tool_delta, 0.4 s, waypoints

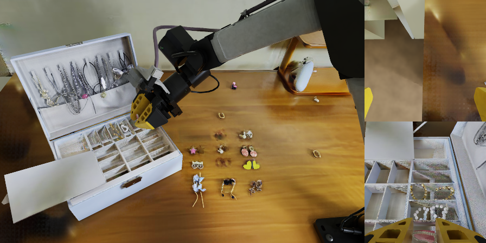R -83 378 372, -75 47 -47, -53 1 85, 20. L -493 149 346, -3 89 46, 100 -1 9, 94. Camera 453, 3 71 70, 100 -4 0

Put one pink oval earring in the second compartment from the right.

R493495504502500501480 L500500500500500500500
